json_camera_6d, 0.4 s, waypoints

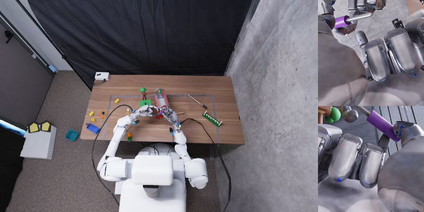R 31 45 1260, -86 -29 -43, -5 87 -49, 10, tips -52 -153 230, -51 -173 232, -28 -145 135, -6 -146 132, 13 -153 122. L -21 56 1299, 89 39 -23, 43 -63 64, 39, tips -72 143 218, -73 193 220, -37 152 123, -16 154 122, 3 162 113. Camera 1455, -2 -46 -89
{"right": {"position": [0.031, 0.045, 1.260], "rotation": [-0.511, 0.394, 0.764, -0.052, 0.873, -0.485], "gripper": 0.010, "thumb": [-0.052, -0.153, 0.230], "index": [-0.051, -0.173, 0.232], "middle": [-0.028, -0.145, 0.135], "ring": [-0.006, -0.146, 0.132], "little": [0.013, -0.153, 0.122]}, "left": {"position": [-0.021, 0.056, 1.299], "rotation": [-0.103, 0.670, 0.735, 0.434, -0.635, 0.639], "gripper": 0.039, "thumb": [-0.072, 0.143, 0.218], "index": [-0.073, 0.193, 0.220], "middle": [-0.037, 0.152, 0.123], "ring": [-0.016, 0.154, 0.122], "little": [0.003, 0.162, 0.113]}}

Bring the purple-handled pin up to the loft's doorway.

{"right": {"position": [0.031, 0.045, 1.261], "rotation": [-0.509, 0.395, 0.765, -0.052, 0.873, -0.485], "gripper": 0.000, "thumb": [-0.052, -0.152, 0.230], "index": [-0.051, -0.172, 0.231], "middle": [-0.028, -0.145, 0.135], "ring": [-0.006, -0.146, 0.132], "little": [0.013, -0.153, 0.122]}, "left": {"position": [0.017, 0.050, 1.282], "rotation": [-0.100, 0.651, 0.753, 0.443, -0.648, 0.619], "gripper": 0.035, "thumb": [-0.071, 0.145, 0.218], "index": [-0.072, 0.191, 0.219], "middle": [-0.037, 0.152, 0.123], "ring": [-0.016, 0.154, 0.121], "little": [0.003, 0.162, 0.113]}}
